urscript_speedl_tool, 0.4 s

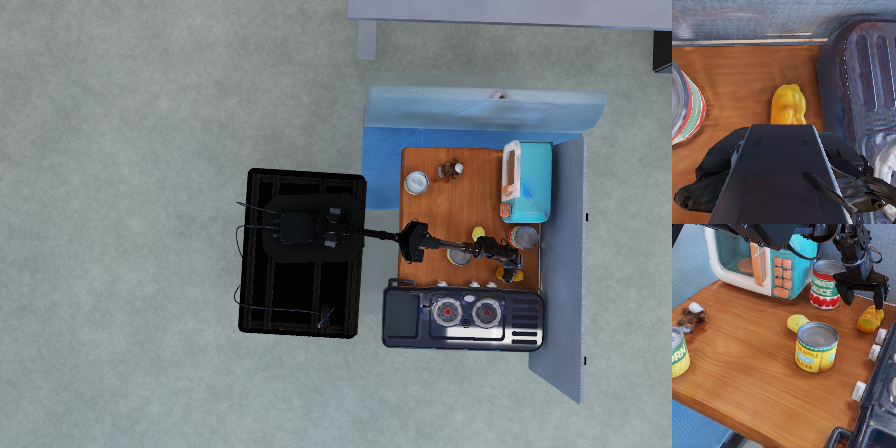R 536 1959 -132, 33 89 -31, -15 -27 -95, 49. Camera 2020, 2 100 0, 100 -2 0

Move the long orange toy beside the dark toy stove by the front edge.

speedl(in_tool([0.021, 0.008, 0.019, 0.00, 0.00, 0.00]), a=5)
rq_move(0)
